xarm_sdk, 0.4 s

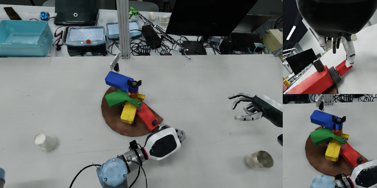R 459 -506 226, 16 97 -19, 95 -20 -24, 100, tips -27 81 201, -24 196 199, -52 159 185, -19 106 114, -62 116 85. L 385 -224 71, 4 -46 -89, -29 85 -45, 105, tips -64 -76 185, -60 -196 189, -84 -159 173, -37 -102 119, -80 -117 77. Camera 186 -29 844, 50 -7 -86, -6 -100 5
right.set_servo_cartesian([459.1, -506.0, 225.6, -129.4, -72.1, 28.8])
right.set_gripper_position(813)
right.move_thumb(-26.9, 81.2, 201.2)
right.move_index(-23.6, 195.6, 198.5)
right.move_middle(-51.5, 159.3, 185.0)
right.move_ring(-18.6, 106.0, 114.0)
right.move_little(-62.2, 116.1, 84.8)
left.set_servo_cartesian([384.9, -223.7, 71.0, -153.2, -5.4, -163.9])
left.set_gripper_position(850)
left.move_thumb(-64.4, -76.1, 185.5)
left.move_index(-59.5, -195.8, 188.7)
left.move_middle(-83.7, -159.0, 172.9)
left.move_ring(-37.1, -101.9, 119.2)
left.move_little(-79.5, -116.9, 76.9)

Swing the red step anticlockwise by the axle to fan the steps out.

right.set_servo_cartesian([459.2, -506.0, 225.8, -129.0, -72.1, 28.5])
right.set_gripper_position(850)
right.move_thumb(-27.0, 81.6, 201.1)
right.move_index(-23.7, 195.2, 198.5)
right.move_middle(-51.5, 159.2, 184.9)
right.move_ring(-18.5, 106.1, 113.8)
left.set_servo_cartesian([386.9, -228.9, 72.4, -153.1, -5.4, -164.0])
left.set_gripper_position(848)
left.move_index(-59.5, -196.0, 188.7)
left.move_ring(-36.8, -102.0, 118.9)
